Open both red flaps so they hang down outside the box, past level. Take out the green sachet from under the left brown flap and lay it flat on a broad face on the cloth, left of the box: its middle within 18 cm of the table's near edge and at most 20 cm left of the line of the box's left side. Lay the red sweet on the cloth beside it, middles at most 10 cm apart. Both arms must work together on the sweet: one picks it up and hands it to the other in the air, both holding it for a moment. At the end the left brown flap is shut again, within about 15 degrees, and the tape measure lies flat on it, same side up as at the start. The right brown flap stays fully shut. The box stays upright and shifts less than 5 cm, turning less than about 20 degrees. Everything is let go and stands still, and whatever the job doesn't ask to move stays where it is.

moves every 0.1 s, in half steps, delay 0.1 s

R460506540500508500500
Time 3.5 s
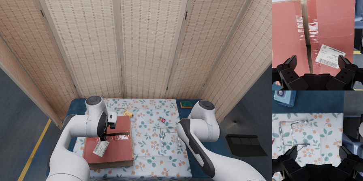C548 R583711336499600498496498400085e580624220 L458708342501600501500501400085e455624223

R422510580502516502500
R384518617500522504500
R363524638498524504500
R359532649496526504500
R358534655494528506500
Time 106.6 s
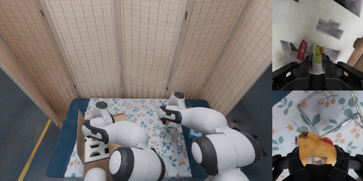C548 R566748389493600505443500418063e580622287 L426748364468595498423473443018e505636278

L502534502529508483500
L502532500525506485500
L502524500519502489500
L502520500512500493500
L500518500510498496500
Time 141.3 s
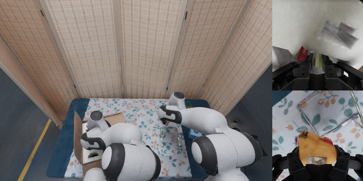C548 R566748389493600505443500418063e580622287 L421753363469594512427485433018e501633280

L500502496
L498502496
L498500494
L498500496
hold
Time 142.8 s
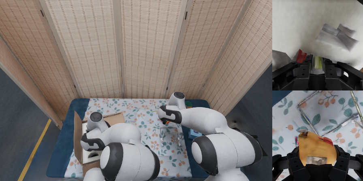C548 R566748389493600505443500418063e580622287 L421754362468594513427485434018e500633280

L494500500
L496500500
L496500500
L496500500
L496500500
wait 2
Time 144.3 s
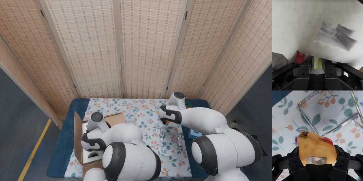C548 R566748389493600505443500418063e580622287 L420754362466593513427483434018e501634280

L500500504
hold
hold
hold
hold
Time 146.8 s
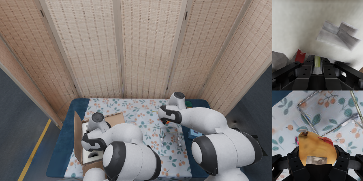C548 R566748389493600505443500418063e580622287 L420754363465593514427483433010e502634281

L502492496500502500490
L502490496500502500490
L502486494
L504484494
L504482494
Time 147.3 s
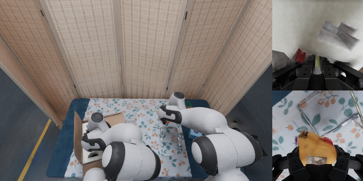C548 R566748389493600505443500418063e580622287 L420754363466593514428484433009e501634280

L504484494
L504488494
L502490494
L502492494
L502492494
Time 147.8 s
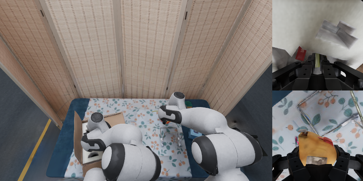C548 R566748389493600505443500418063e580622287 L420753363466593515428484433009e501633279

L502492494
L502494494
L500496492
L496498492
L496500492
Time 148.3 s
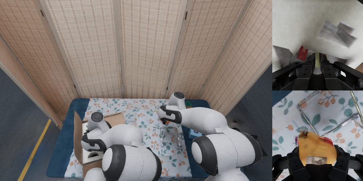C548 R566748389493600505443500418063e580622287 L421752363466593515427485433009e502633278

L494502492
L496502494
L496504494
L498504494
L498504494
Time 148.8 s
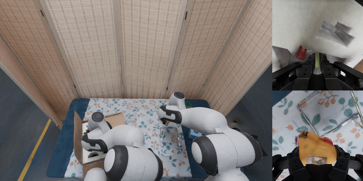C548 R566748389493600505443500418063e580622287 L420751363465592515427483434009e503634277

L500500496504500500491
L504494496508502502491
L506488498512502503491
L508484500516504503491
L510480502514502501492
L510476506514502501493
L510472508512500499493
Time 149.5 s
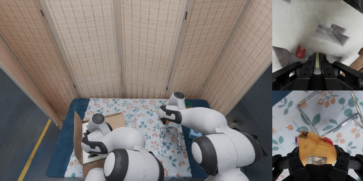C548 R566748389493600505443500418063e580622287 L421749362463591518426483435007e504634274

L510470510510500498493
L509460512508500498493
L511452515506500498493
L511444519506500498493
L513440521
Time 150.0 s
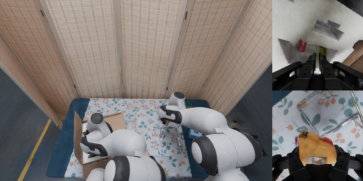C548 R566748389493600505443500418063e580622287 L421744361464591521426486434007e505634269

L515432521504502498493e538528464
L515422521502502496493
L513416521500504496493
L513412521500504494493
L511434519
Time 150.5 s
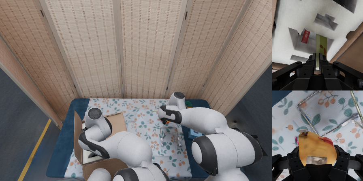C548 R566748389493600505443500418063e580622287 L423732362467592521426488434007e510637262

L509458518
L507478518
L505488518
L505490520
L505490520
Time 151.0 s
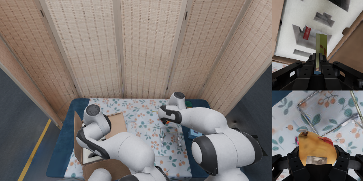C548 R566748389493600505443500418063e580622287 L423727362468593520425489435006e512638259

L505490518
L503494514
L500498508
L498502504
L498502502
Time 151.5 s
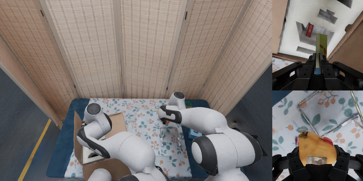C548 R566748389493600505443500418063e580622287 L424725364468592522424489435006e512638259

L498504502
hold
L500504502
hold
hold
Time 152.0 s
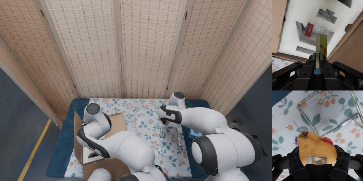C548 R566748389493600505443500418063e580622287 L424726364469592522425490435006e511638260

hold
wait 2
L514456491502476490494
L529412483503454478494
L533372472506434468494
L532346463506424466494
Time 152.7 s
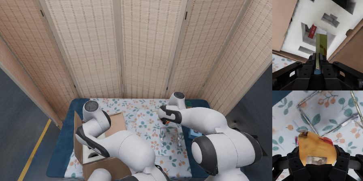C548 R566748389493600505443500418063e580622287 L426721363474595518432496427006e512639259

L518358457505418472494
L504380452501412476494
L492406452499410482494
L484420453497408484494
L478424451495408484495
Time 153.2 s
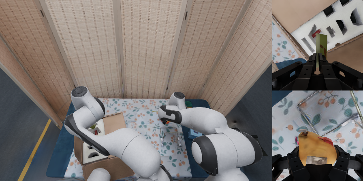C548 R566748389493600505443500418063e580622287 L428698357485598511475507403005e516643260

L474424449495408484495
L470426449497408484496
L468428448497408486496
L466438448497408486496
L464446448495408484496
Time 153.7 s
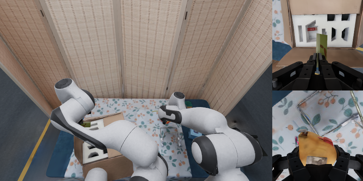C548 R566748389493600505443500418063e580622287 L422686349493600503530505405004e515643270

L459456444497408482496
L451464442499408482496
L441476437501410480496
L435488435503410478496
L427502434505410476496
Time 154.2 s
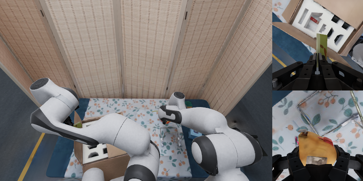C548 R566748389493600505443500418063e580622287 L411679339502600502576500435003e510642281

L423514436505410474500
L423524438507410474500
L425532440509410474500e440476547
L432540449511410475500
L500500500500500500499
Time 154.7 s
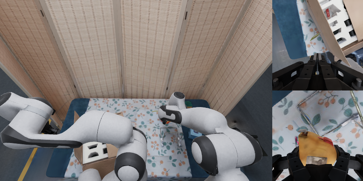C548 R566748389493600505443500418063e580622287 L394682325512599508598489485001e501637290

L500500500500500500499
L515494515498508504499
L510496504
L506500498
L506500498
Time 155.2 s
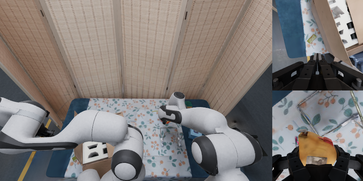C548 R566748389493600505443500418063e580622287 L392683324514599510598487488001e497636292

L506500498
L500508498e502498496
L484530497502504498499e486488491
L462566498506514496499e465470486
L440610499512528493499e435450479
L428654499519540489499e403434469
L430688501527548485499e374424460
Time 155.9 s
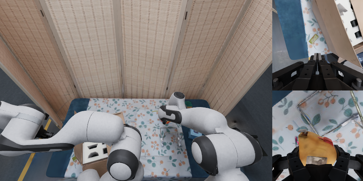C548 R566748389493600505443500418063e580622287 L387691324515598510597487482001e493633291

L446712507533554486499e352422451
L471724517537558486499e337426442
L501724526541560486499e329438436
L529714531541558488499e327452432
L548694534540554492499e331466432
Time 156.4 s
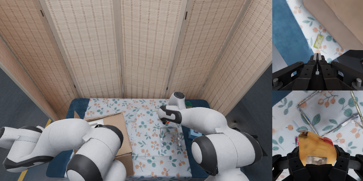C548 R566748389493600505443500418063e580622287 L380728324526595517584486448001e470622284

L560668535540550494499e345480434
L564638533536544496499e363490439
L559604531532534498499e386498450
L543568524524522499499e418502460
L523538517518512501499e451502474
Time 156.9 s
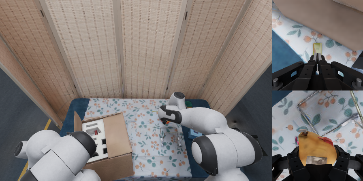C548 R566748389493600505443500418063e580622287 L390755328536590525565495424001e447618275

L512520511512506503499
L504512506508502502499
L502510502506500502499
L502508502
L502508502
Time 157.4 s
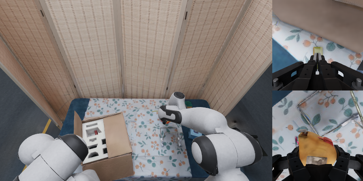C548 R566748389493600505443500418063e580622287 L392758329538588528562498421001e442618272

L504508500
L504506498
L502504498
hold
hold
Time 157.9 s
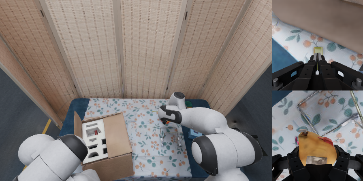C548 R566748389493600505443500418063e580622287 L393759329537588529562500422001e441618271

hold
hold
L504520504500500500540
L510540506500500502540
L516560507498500500540
L522570507498502498540
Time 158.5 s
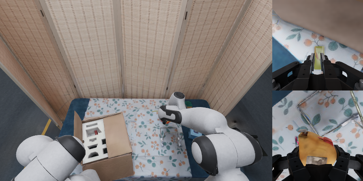C548 R566748389493600505443500418063e580622287 L392762330535589530562502422018e438619270

L520572509498500496531
L515568513500500494522
L511566515500498494513
L509564516
L505546514
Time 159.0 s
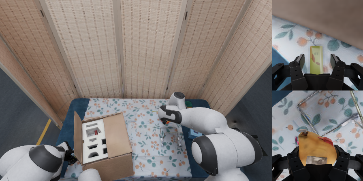C548 R566748389493600505443500418063e580622287 L396774330535589529561502421054e421624264

L501526514
L495508512
L490500510
L488496509
L488496509
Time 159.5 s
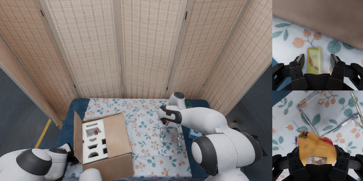C548 R566748389493600505443500418063e580622287 L397779330537588530561501421054e413628262

L490496508
L494498506
hold
hold
hold
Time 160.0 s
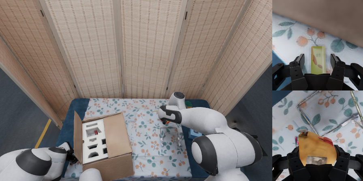C548 R566748389493600505443500418063e580622287 L396778332536589529562501422054e413628262

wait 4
L502500498
L502504498
L502506498
L502510500
L500510500
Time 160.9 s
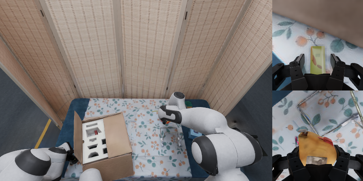C548 R566748389493600505443500418063e580622287 L396779331537588529562500422054e412629262

L500512502
L498512504
L498512504
L496512504
L496514504
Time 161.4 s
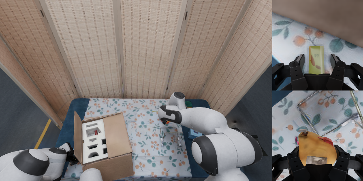C548 R566748389493600505443500418063e580622287 L397781331538588528561499421054e411630262

L496510504
L496508504
L496508504
L496508504
L496508504
L500500500500500500500
hold
L500498500
L500496500
hold
L500494500500500500470
L500492500500500500470
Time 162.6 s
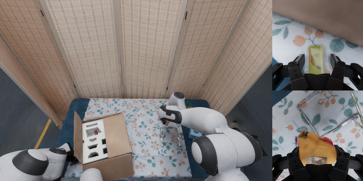C548 R566748389493600505443500418063e580622287 L396781331538588528561499421052e410630262

L502494498500500500473
L506494496500500500484
L510496492500500498492
L512496493500500498494
L512496491500500498495
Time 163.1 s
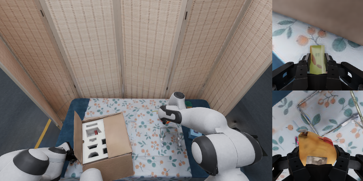C548 R566748389493600505443500418063e580622287 L395780332537588529561500421029e410630262

L512496491
L512496491
L512496491
L510496492
L508496492
L506496494
L502496496
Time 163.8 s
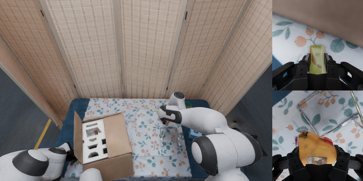C548 R566748389493600505443500418063e580622287 L396780331538588529561499421028e410630262

hold
hold
L496496502
L496498502
L496498502
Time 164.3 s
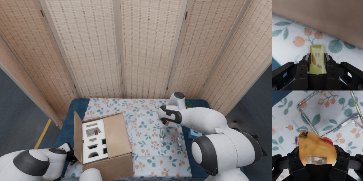C548 R566748389493600505443500418063e580622287 L397780331538588529562499421028e411629262

hold
hold
hold
hold
L500482504500506500490
L500464504500514500490
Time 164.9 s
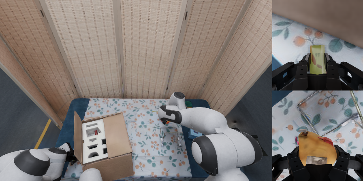C548 R566748389493600505443500418063e580622287 L397780331538588529561499421028e412629262

L498448504500518500490
L492438502500520502490
L488436499498520502490
L488436497498522504490
L488454495498516502490
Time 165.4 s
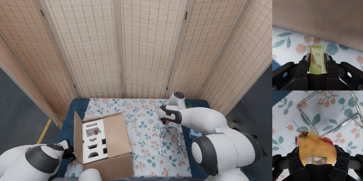C548 R566748389493600505443500418063e580622287 L398771332542587524551499414028e420624264

L490472496500508502490
L492488496
L494496496
L494498496
L494500498
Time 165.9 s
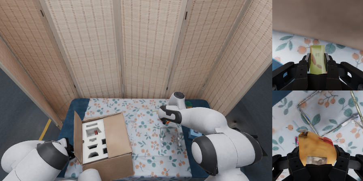C548 R566748389493600505443500418063e580622287 L397766332542588521546499411028e427622266

L496500498
hold
hold
hold
hold
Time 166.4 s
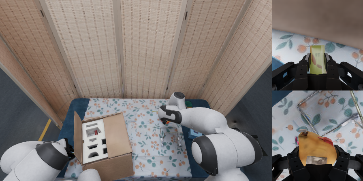C548 R566748389493600505443500418063e580622287 L396766331542588522547499412028e426622265

L502526502
L504550504
L504572504498502502490
L506586506
L508580510
L508568510
L502548510
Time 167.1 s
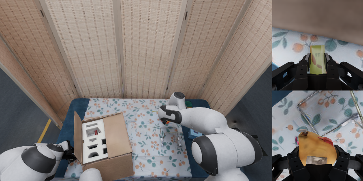C548 R566748389493600505443500418063e580622287 L398775331543588521544500410028e416627264

L496530510
L492518510
L490514508498496504490
L490512508496496504490
L492512508496496504490
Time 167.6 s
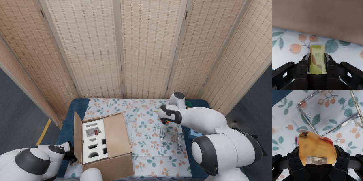C548 R566748389493600505443500418063e580622287 L398779331544587522545500411028e411630263

L494512508
L496508506
L498506504
hold
hold
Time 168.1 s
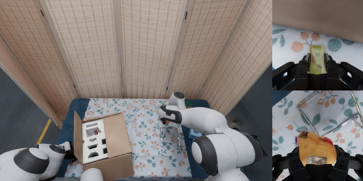C548 R566748389493600505443500418063e580622287 L398780332542588521546499411028e410630264

hold
L500500498500500500522
L500500498500500500522
L500500498500500500522
L500500498500500500512
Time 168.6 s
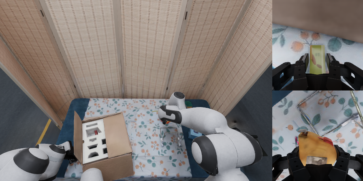C548 R566748389493600505443500418063e580622287 L397780332542588521546499411042e409631264

hold
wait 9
L498480500
L494462498
L488440495
L486420489
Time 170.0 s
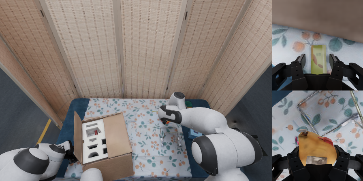C548 R566748389493600505443500418063e580622287 L397779333542588521546499411050e411630263

L483406485
L481396481
L479394479
L479392479
L489422481
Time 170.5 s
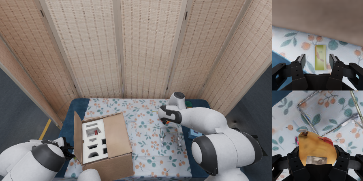C548 R566748389493600505443500418063e580622287 L392763332542588521547499412050e425622265

L497450486
L507476488
L510488492
L512492495506502496500
L512494495506502494500
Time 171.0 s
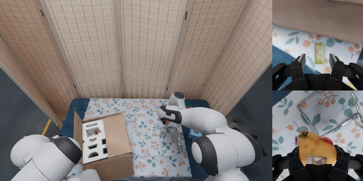C548 R566748389493600505443500418063e580622287 L390756331540589519547498412050e437619270

L508496494
L506498494
L504500496
hold
hold
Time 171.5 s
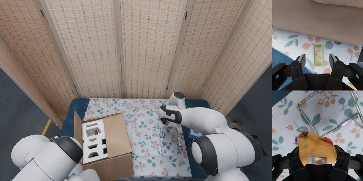C548 R566748389493600505443500418063e580622287 L391755330543588521546499411050e438619270

hold
hold
hold
hold
L486448489502518496472
L475394477504536492472
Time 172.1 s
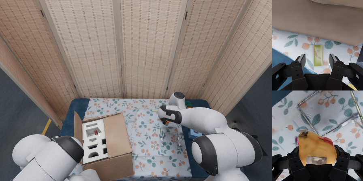C548 R566748389493600505443500418063e580622287 L392755330543588521545499411048e440619271

L463344472504552490476
L455318470504560492486
L489316481500560494495
L524326493498556492500
L576360510496538496500
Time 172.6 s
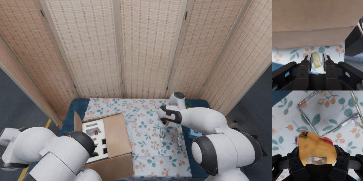C548 R566748389493600505443500418063e580622287 L390728328556582511516502401022e450618275

L611388519494524502500
L623428526496510506500
L621456524496504510500
L607486515498500510500
L596502509498498508500
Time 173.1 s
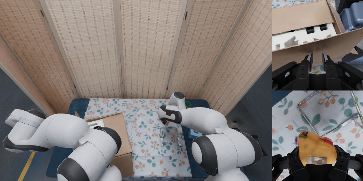C548 R566748389493600505443500418063e580622287 L411709334560580501501501400022e471621281

L590510506498496506500
L586512508498496504500
L586514510498494504500
L588516512498494504500
L587518514498492504500
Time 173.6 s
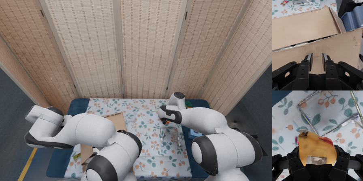C548 R566748389493600505443500418063e580622287 L429711339558581500499501400022e489627281

L589520514496492504500
L560514507496492504500
L532508500494492504500
L454484494494492502500
L388460495496490500500
